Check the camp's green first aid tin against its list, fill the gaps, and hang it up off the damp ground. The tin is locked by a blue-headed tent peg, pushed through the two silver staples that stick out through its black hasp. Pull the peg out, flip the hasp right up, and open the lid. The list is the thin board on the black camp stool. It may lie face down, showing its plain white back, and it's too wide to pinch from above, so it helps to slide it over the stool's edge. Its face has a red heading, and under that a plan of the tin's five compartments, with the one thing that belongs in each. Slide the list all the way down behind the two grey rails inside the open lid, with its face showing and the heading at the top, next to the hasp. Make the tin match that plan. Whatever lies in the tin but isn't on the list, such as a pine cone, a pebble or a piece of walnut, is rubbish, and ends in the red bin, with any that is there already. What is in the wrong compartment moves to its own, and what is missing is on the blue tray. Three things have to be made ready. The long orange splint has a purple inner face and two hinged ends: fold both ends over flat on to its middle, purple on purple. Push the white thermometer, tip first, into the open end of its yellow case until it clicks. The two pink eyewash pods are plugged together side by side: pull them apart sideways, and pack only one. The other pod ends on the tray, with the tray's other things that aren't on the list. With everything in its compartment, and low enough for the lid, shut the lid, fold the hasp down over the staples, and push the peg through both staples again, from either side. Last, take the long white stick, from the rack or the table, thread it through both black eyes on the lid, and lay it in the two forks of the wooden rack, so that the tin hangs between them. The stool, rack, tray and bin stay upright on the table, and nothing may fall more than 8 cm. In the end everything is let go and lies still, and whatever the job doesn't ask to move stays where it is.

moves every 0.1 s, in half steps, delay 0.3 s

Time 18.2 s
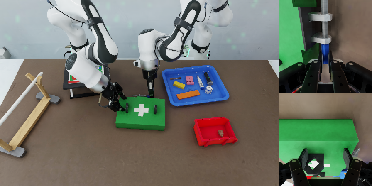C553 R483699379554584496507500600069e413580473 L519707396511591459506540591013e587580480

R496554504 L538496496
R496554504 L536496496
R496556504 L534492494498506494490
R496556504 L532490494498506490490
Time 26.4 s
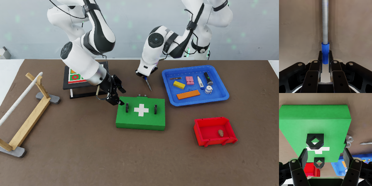C553 R483686379554584496507501600069e410576480 L509709437488595527407499464013e587577486

R531524544438446537500 L514456482500502504500
R535522554431438543500 L524432476500504508500
R531516556435438545500 L556408465502510524500
R523512556441440545500 L587388457502514536500
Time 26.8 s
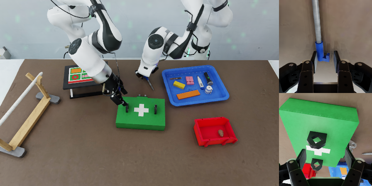C553 R487688379548587487494518598074e412576481 L509710436488595528407499463034e588578485

R513506550451450539500 L625376448499518552500
R507502542460458535500 L651374448495520560500
R502500536466464536500 L661378454491520568500
R500498530468468536500 L659382460489520570500
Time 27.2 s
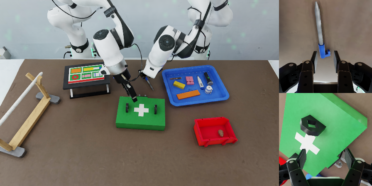C553 R494693385534589471457542580074e415576483 L513701429477592532407489465034e591576488

R506498530465466542500 L640392466487518568500
R512502530465462548500 L624398470487516564500
R518504530463456560500 L588420481489514552500
R526504524459452567500 L558434487489512540500
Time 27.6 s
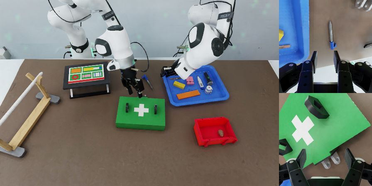C553 R498696390524588460432545558074e416576483 L537685417450580533414458473034e600573495

R530504518459452571500 L522452494492510524500
R534510516463454572500 L500466500494508514500
R530510506471466558500 L490476504496506508500
R524508498479474546500 L488480506496506508500
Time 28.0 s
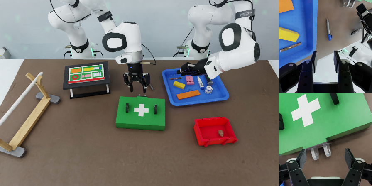C553 R501699398510585448409529529074e419576485 L553675413433567533426437478034e605573496

R512502486486484528500 L490482508496506506500
R502496478490492516500 L490484508496506506500
R496492476494496510500 L492486508498504504500
R494488478494500506500 L494488506
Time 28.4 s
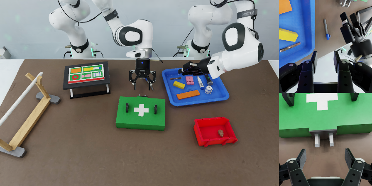C553 R505701403498579439401505509074e424578485 L553674412432566533427435479034e605573496

R494486478494500506500 L498492504
R494488480494500504500 L502494502
R496490484 L504496502
R498496488 L504496504
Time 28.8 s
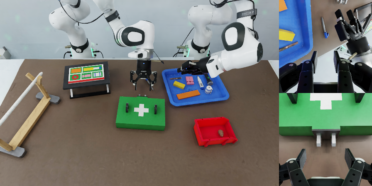C553 R506702402497578437400501507074e426579485 L552673413431565534428433482034e605573496

R498498494 L502496504
L500496504
L500498504
L500500504
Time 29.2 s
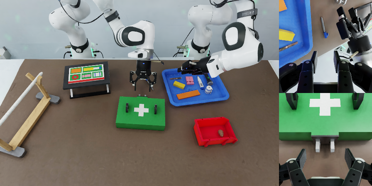C553 R505700400496576436400500507074e426579484 L552672412431564534428433482034e606572496

L500502504
L502504504
L502504504
L502504504
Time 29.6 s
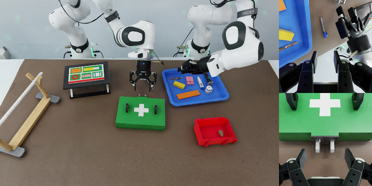C553 R505700400496576436400500506074e426579484 L552672412431564533428433482034e606572497

L502502504
L500502502
hold
hold
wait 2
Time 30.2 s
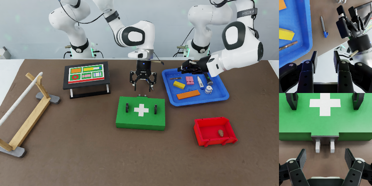C553 R505700400496576436400500506074e426579484 L552672413431564534428433482034e606572497

R500510494
R500518486
R500528478
R500534476
R502534476
R504530480
R506524484502502494500
R506520486502502494500
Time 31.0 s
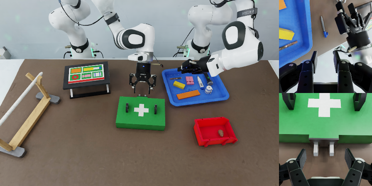C553 R504703397495576435400498505074e427580482 L552672413431564534428433482034e606572497

R506518488500502494500
R506518488500502494500
R504518488500502492500
R504514492502502492500
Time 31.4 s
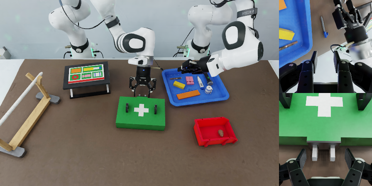C553 R504707395494576436400497506074e429582479 L552672413431564533428433482034e606572497

R504510494502502492500
R504504498500502494500
R506502500500502494500
R506502500500502494500
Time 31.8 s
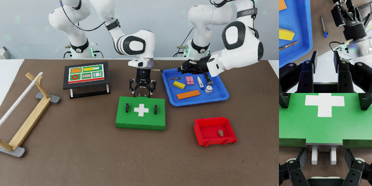C553 R504709393494576436400497506074e430583478 L552672413431565533428433481034e606572497

R504502502500502494500
R504502500
hold
hold
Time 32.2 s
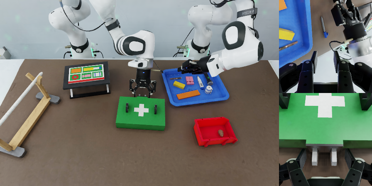C553 R505709393495576436400498506074e430583477 L552672413431565533428433481034e606572497

R502502504
hold
hold
hold
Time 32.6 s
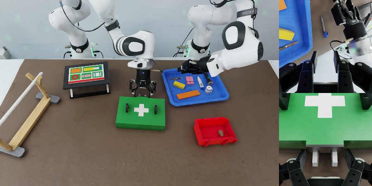C553 R505709393496577436400500507074e430583477 L552672413431565533428433482034e606572497

hold
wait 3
R498498500500500500460
R498498500500500500460
R498498500500500500460
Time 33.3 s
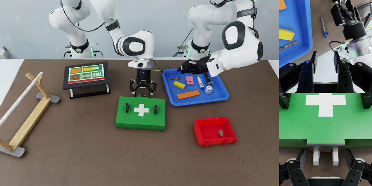C553 R505709393496576436400500506074e431583477 L552672413431565533428433482034e606572497

R498498500500500500460
R498500500500500500460
R498500500500500500460
hold
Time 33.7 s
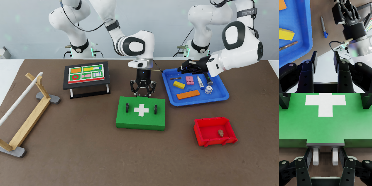C553 R505709393496576436400500506056e431583477 L552672413431565533428433482034e606572497

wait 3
R498498502504500500490
R498498502506500500490
R498498506516500500490
R498498508524500498490
R498498512532500498490
R498498512536500498490
R498496514538500498490
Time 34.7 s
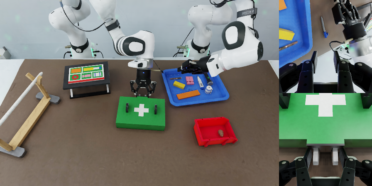C553 R505709393496578437400500507056e430583477 L552672413431565533428433482034e606572497

R498496514538500498490
R498496514538498496490
R498496514538498496490
R498494514540498497490
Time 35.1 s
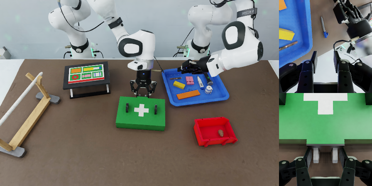C553 R505709395496587450400500507056e429583476 L552672413431565533428433482034e606572497

R498494516542498499490
R498494516546498499490
R500492516548500499490
R500490516552500497490
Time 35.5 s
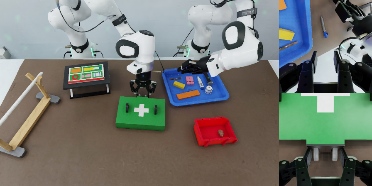C553 R505708396498594466400500507056e427583475 L552672413431565533428433482034e606572497

R500488516556500497490
R500480516560500497490
R500474516560498497490
R502462514558498495490
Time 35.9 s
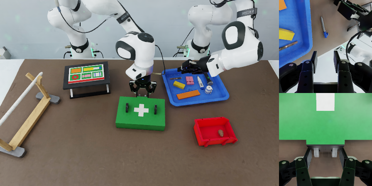C553 R505707398499599487400500507056e425584471 L552672413431565533428433482034e606572497

R506450512556498495490
R508434508552498493490
R512418504546498493490
R514410496538498490490
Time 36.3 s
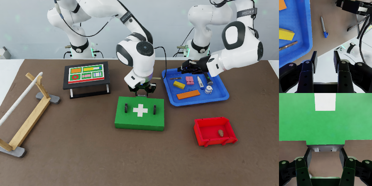C553 R504705400499599512400498507056e425588465 L552672413431565533428433482034e606572497

R514408490534498490490
R514412482530498490490
R512414478526498490490
R512424476524498488490
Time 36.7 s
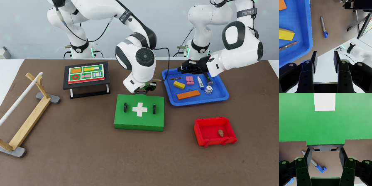C553 R503695399499595530400496507056e425592460 L552672413431565533428433482034e606572497

R512432474524498488490
R512446480522498488490
R514458486518498488490
R514472492514498488490
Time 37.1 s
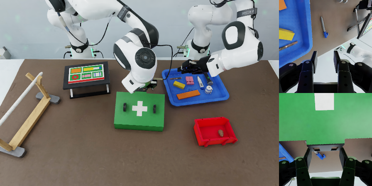C553 R503684396499592539400496507055e426595456 L552672413431565533428433482034e606572497

R514480498512498488490
R514484502510498488490
R514486504510498488490
R514486504508498490490
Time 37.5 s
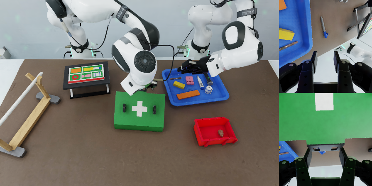C553 R503680393499590543400496507055e427599453 L552672413431565533428433482034e606572497

R514486504508498490490
R514486504508498490490
R514488504506498490490
R514488504504498490490
